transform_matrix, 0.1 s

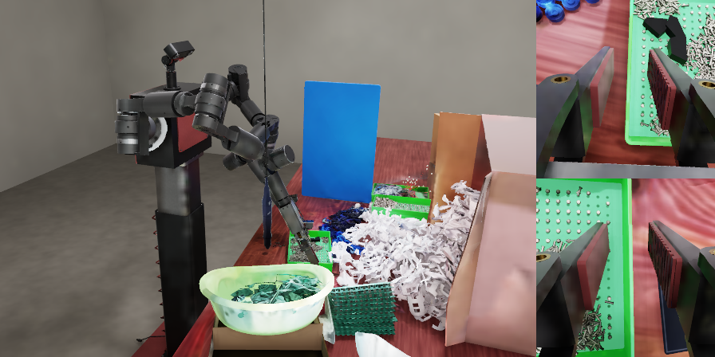R 589 -283 39, 48 -1 -88, 28 -95 16, 30. L 493 -67 42, 59 13 -80, 27 -96 5, 27. Camera 935 -1676 848, -32 88 -34, 94 34 0
right matrix: 0.835 0.276 0.477 0.589 0.321 -0.947 -0.012 -0.283 0.448 0.163 -0.879 0.039; gripper: 0.030
left matrix: 0.762 0.272 0.587 0.493 0.246 -0.961 0.127 -0.067 0.599 0.048 -0.800 0.042; gripper: 0.027

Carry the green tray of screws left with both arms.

right matrix: 0.834 0.277 0.477 0.589 0.323 -0.946 -0.016 -0.285 0.447 0.167 -0.879 0.035; gripper: 0.000
left matrix: 0.763 0.271 0.587 0.491 0.242 -0.962 0.129 -0.068 0.599 0.043 -0.800 0.030; gripper: 0.000
